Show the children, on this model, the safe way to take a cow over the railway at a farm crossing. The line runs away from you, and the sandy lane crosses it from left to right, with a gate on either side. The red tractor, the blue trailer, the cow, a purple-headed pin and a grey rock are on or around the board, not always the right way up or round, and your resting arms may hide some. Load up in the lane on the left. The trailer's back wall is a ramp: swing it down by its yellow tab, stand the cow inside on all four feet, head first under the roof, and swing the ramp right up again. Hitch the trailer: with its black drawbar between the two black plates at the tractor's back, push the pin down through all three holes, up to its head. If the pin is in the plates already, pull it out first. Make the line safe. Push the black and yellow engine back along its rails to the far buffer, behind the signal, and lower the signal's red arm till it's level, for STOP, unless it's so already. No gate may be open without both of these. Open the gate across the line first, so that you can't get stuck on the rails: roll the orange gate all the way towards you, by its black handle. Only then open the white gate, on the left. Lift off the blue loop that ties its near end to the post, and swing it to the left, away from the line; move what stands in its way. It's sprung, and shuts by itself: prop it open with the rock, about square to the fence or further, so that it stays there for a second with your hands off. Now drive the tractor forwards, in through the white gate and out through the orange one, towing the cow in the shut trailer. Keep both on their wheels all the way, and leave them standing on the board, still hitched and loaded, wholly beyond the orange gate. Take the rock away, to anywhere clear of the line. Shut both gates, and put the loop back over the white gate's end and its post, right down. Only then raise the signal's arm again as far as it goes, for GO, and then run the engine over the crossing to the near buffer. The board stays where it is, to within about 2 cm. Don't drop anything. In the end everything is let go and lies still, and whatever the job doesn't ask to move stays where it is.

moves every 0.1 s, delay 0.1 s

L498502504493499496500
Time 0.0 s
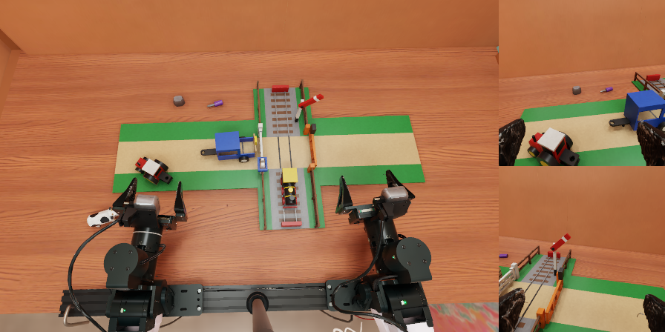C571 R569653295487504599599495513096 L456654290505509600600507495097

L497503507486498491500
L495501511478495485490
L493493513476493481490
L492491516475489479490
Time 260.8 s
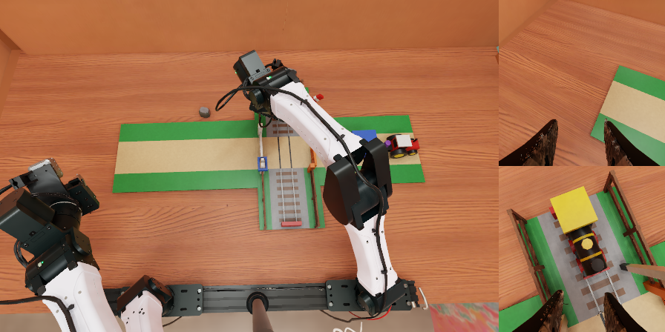C571 R524676351521588543593496463031 L408653289462558572589499546041

R515493509505511502500
R516496508504511502500
R516497507504511501500
R516497507504511502500
R516497507504511502500
R516497507504511501500
R516497507504511501500
R516497507504511501500
R516497507504511501500
R516497507504511502500
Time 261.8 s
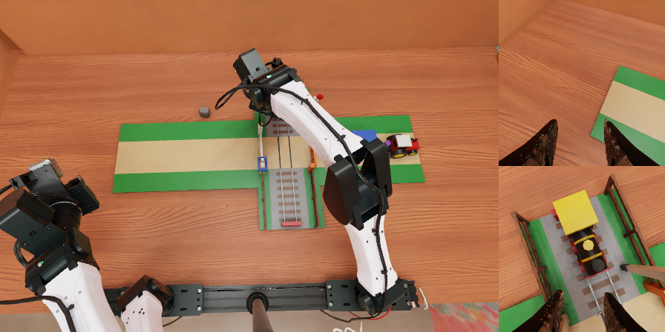C571 R524675351520587544593497463031 L408653289462558572589499546041

R516497507504510501500
R513497506503508501500
R509497504503506500500
R508498504502505500500
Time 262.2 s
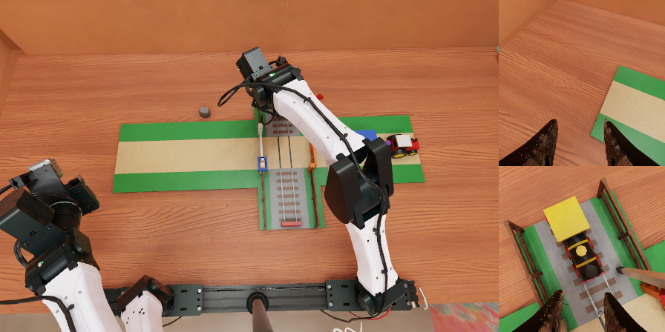C571 R526675352522587544591498459031 L408653289462558572589499546041

R508498504502505500500
R507498504502505501500
R507498504502505501500
R507498504502505501500
R512508504502508501500
R518518505502510501500
R520524506501510500500
R521526504499509499500
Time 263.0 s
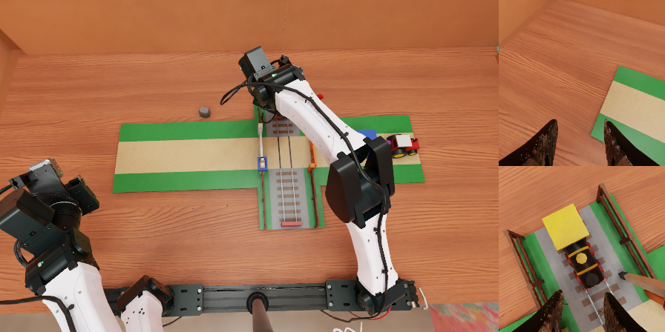C571 R527677354522587545589501455031 L408653289462558572589499546041

R516522505499505499500
R513521504499503498500
R511520502498502498500
R510518501498501498500
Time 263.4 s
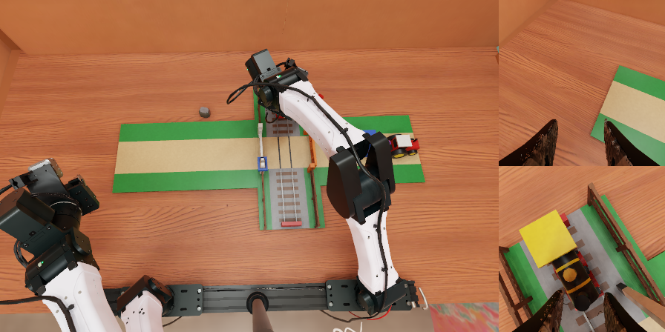C571 R530681357523586545587502452031 L408653289462558572589500546041

R509515499498501498500
R508512498498501498500
R507510497498501498500
R507510497498501498500
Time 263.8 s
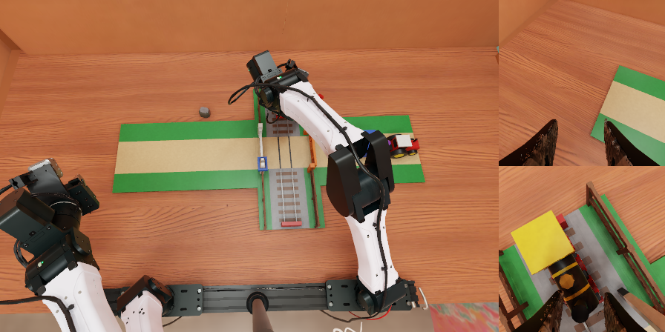C571 R531683358523586545587502451031 L408653289462558572589500546041

R507510497498501498500
R507510497498501498500
R507510497498501498477
R506508498498501498477
R506505498499501498490
R509505497498502497500
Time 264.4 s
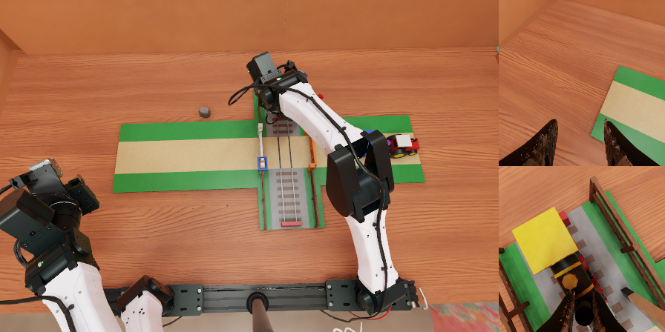C571 R530684358522587545588503452013 L408653289462558572589500546041

R509505497498502497500
R509505497498502497500
R509505497498502497490
R509505497498501497490
R506496486501502496490
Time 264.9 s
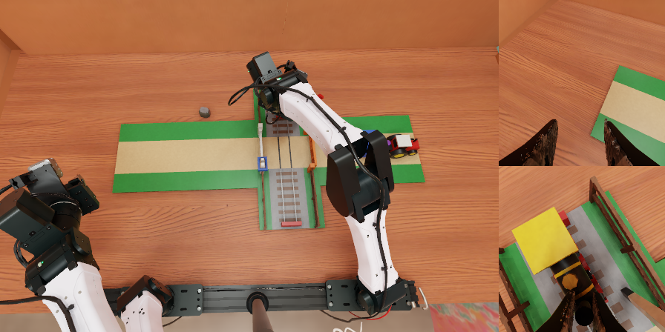C571 R530684358522587545588503452013 L408653289462558572589500546041

R503488474504502496490
R504489461503502496490
R506490456503503497490
R507490466503503497490
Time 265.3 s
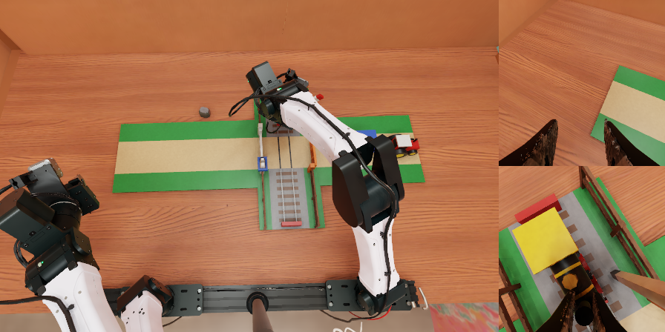C571 R530684350522586545588503452013 L408653289462558572589500546041

R507490465503503497490
R507491461503503497490
R507491465503503497490
R508491464503503497490
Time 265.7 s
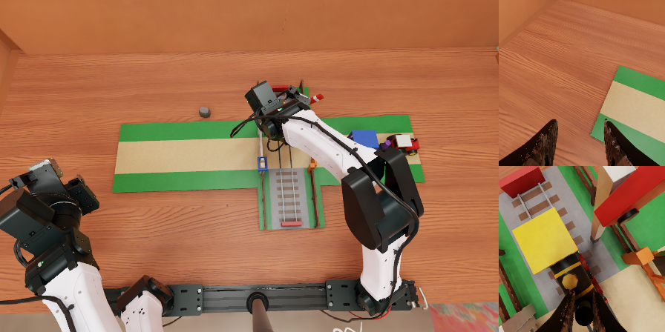C571 R531684338522586545588503452013 L408653289462558572589500546041

R508492461503502497490
R508492465503502497490
R508492464503502497490
R508492461503502498490
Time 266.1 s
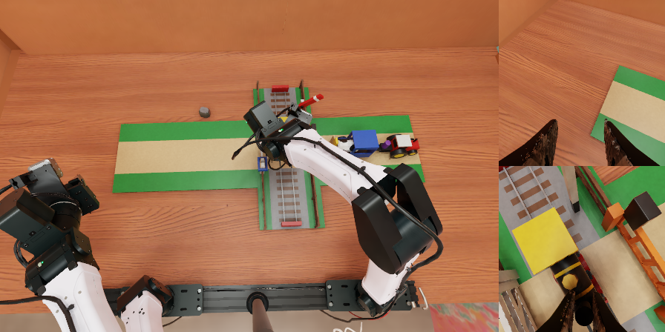C571 R532684326522586545588503452013 L408653289462558572589500546041

R508492466503502497490
R509493466503502497490
R509493462503502497490
R510494464503502497490
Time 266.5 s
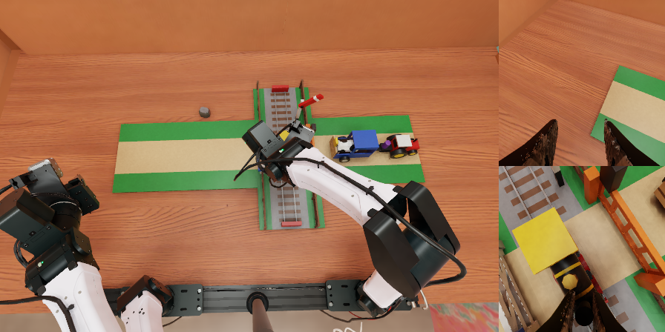C571 R532684315522586545588503452013 L408653289462558572589500546041

R510494464503502497490
R510494461503502498490
R510494466503502498490
R510494465503502498490
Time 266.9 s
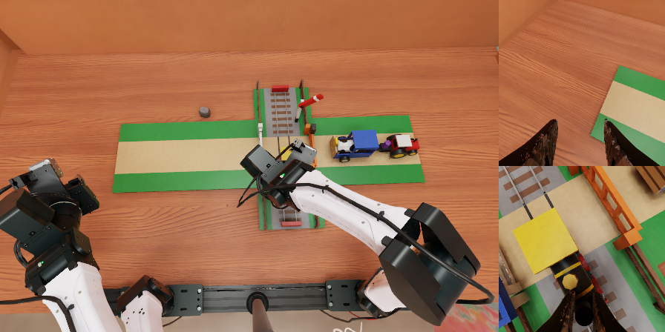C571 R533684303522586546588503452013 L408653289462558572589500546041

R509494462503502498490
R510494466503502498490
R510494469504502498490
R510495472504502498490
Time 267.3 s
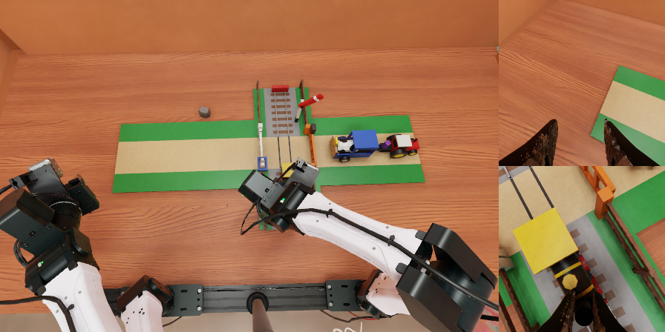C571 R533684292522586546588503452013 L408653289462558572589500546041

R510495473504502498490
R510495479504502498490
R509495483504502498490
R509495486503502498490
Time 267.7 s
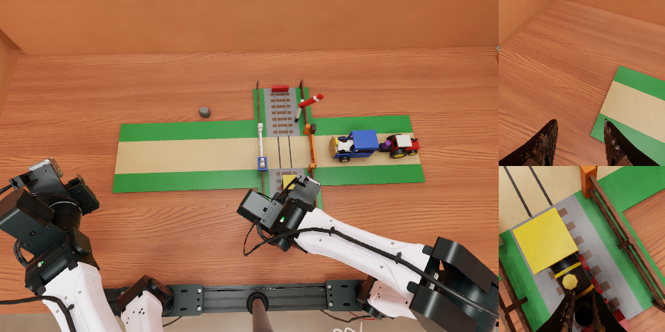C571 R534684284522586546588503452013 L408653289462558572589500546041

R509495487503502499490
R509495489504502499490
R509495492504502499490
R509495495503502498490
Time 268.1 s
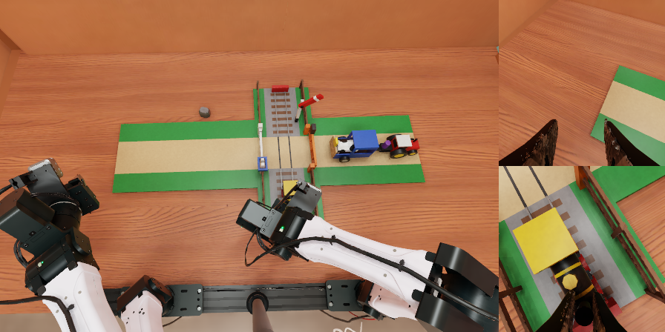C571 R534684280522586546588503452013 L408653289462558572589500546041

R506496497501501498490
R503497498499499498490
R500498498498498498490
R499498497497497498490
R499498497497497498490
R498498497497497498490
R499498497497497498490
R499498497497497498490
R499498497497497498490
R498498497497497499490
R498498497497497499490
R498498497498497499490
R499498497498497499490
R499498497498498499490
R499498497498497499490
R498498497498497499490
R499498497498497499490
R499498497498497499490
R499498497498498499490
R498498497498497499490
R498498497498497499490
R499498497498497499490
R499498497498498499490
R498498497498498499490
R498498497498497499490
R498498497498497499490
R498498497498497499490
R498498497498498499490
R499498497498498499490
R499498496498498499517
R499498495498498499517
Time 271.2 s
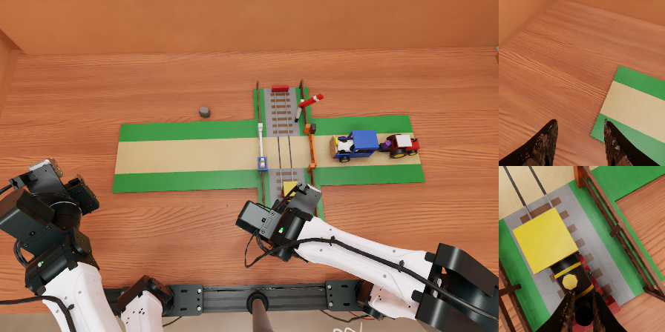C571 R534684280523586546588502453014 L408653289462558572589500546041

R493486487496497502513
R483474481496496506500
R489464483496498508500
R500458489496501510500
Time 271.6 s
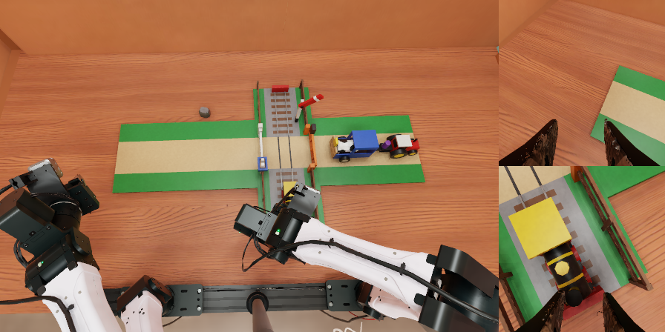C571 R535681276526587541590494457029 L408653289462558572589500546041

R524465503496503515500
R540474514496502519500
R555478518499498518500
R557482517502492516500
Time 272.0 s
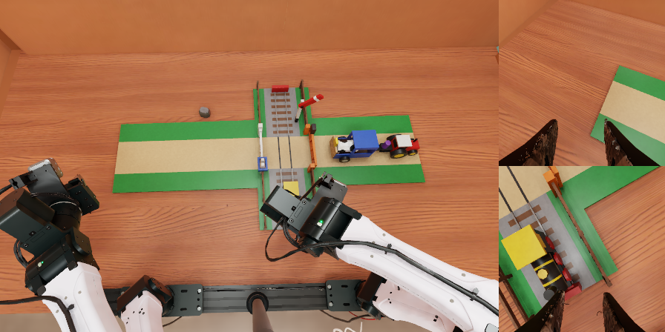C571 R546671277518592535587502452029 L408653289462558572589500546041

R555481519508487513500
R555481520513483509500
R554480520518481502500
R553480520522479496500
